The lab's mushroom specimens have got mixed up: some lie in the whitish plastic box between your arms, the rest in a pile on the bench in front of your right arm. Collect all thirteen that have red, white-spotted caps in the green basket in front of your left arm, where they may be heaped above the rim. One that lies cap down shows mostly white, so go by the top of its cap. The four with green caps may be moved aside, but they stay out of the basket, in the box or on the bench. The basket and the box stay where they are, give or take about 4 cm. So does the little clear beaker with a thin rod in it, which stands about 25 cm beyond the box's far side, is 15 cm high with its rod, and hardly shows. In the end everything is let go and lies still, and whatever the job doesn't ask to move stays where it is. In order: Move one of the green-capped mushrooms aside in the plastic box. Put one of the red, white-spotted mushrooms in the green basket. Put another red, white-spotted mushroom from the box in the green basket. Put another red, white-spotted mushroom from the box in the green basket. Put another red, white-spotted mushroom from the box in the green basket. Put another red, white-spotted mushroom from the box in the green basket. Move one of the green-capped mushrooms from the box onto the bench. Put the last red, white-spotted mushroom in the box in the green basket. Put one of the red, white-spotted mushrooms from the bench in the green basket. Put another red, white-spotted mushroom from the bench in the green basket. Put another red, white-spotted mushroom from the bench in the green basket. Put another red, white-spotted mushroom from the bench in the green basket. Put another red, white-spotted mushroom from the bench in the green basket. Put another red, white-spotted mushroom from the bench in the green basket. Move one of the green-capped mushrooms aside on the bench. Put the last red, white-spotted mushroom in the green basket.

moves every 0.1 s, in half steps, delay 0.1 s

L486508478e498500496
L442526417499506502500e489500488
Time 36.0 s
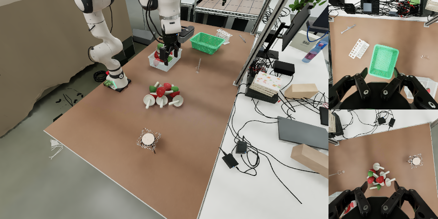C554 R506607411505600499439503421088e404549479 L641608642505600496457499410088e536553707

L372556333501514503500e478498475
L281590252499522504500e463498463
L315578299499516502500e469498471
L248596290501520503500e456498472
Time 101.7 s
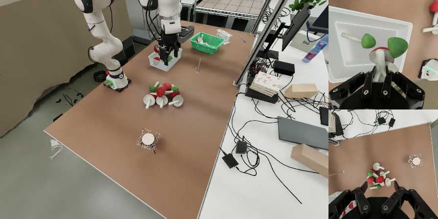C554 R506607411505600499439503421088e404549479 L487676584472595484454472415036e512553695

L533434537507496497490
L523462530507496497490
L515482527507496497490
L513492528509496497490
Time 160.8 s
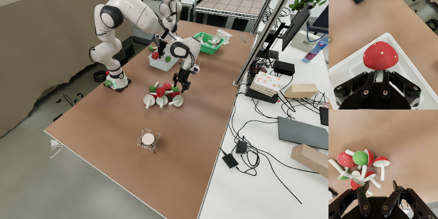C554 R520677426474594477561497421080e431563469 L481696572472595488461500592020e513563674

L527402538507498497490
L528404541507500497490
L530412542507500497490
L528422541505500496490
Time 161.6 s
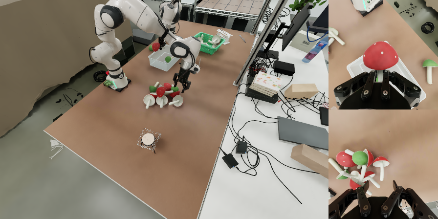C554 R520677426475594476562497422080e431563469 L485674574472595488461500592020e513556687

L521472533507500497490
L519472532507500497490
L517472531507498497490
L519472530506498499490
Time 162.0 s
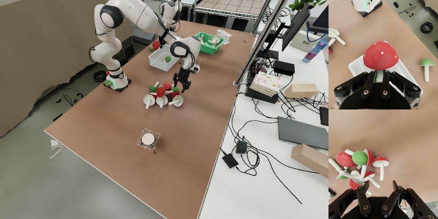C554 R520676426475594476562497422080e431563469 L486671575472595489461499592020e513555689

L517472528
L517478528
L514484529
L513490528507500497490
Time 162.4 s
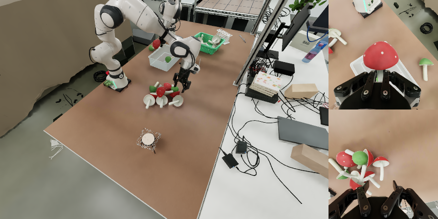C554 R520676426475594476562497422080e431563469 L487669575472595488460500592020e513555690

L511492527507500497490
L511492527507500497490
L512492525
L510492521
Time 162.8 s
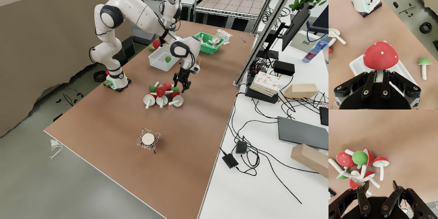C554 R520676426475594476562497422080e431563469 L487669576472596490461498592020e513554691

L509494516
L505496511
L501500506
hold
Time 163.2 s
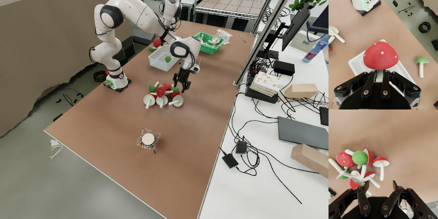C554 R520677426475594476562497422080e431563469 L488668579473596491460497592020e513554693

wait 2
L501502496
L499500494
L499500494
L499500494
L499500494
L499500494
R500514500500500500476 L515500503501494498490
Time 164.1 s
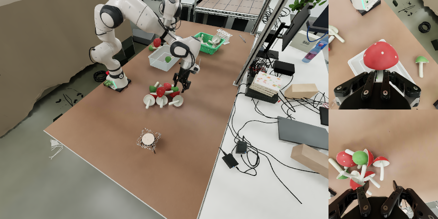C554 R520676426475594476562497422080e431563469 L488668579473596491460497592020e513554693

R498528499500500500476 L529498510504488498490
R499552497500500500480 L554498520508476496490
R503572495501500498489 L572496529509470494490
R504590491 L584494540512464493490
